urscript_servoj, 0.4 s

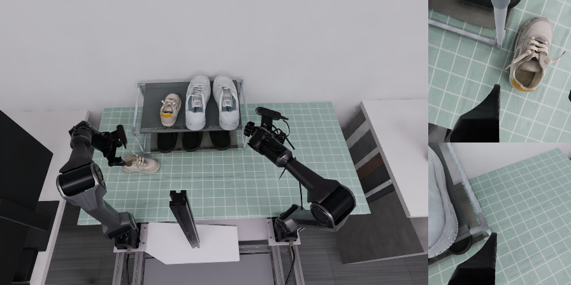R joints 36 73 -59 -39 64 74, 307 -237 245, 58 -28 -77, -43 -90 1, 95. L joints 21 92 -63 -19 65 102, 295 347 123, 9 -27 -96, -95 -32 0, 86. Camera -187 -15 1040, 50 -3 -87, -4 -100 1
servoj([0.6210, 1.2704, -1.0350, -0.6781, 1.1096, 1.2918]) # right
rq_move(12) # right
servoj([0.3729, 1.6094, -1.0962, -0.3368, 1.1290, 1.7754]) # left
rq_move(34) # left

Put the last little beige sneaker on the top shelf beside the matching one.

rq_move(9) # right
servoj([0.4184, 1.6862, -1.1017, -0.3425, 1.1253, 1.9281]) # left
rq_move(31) # left
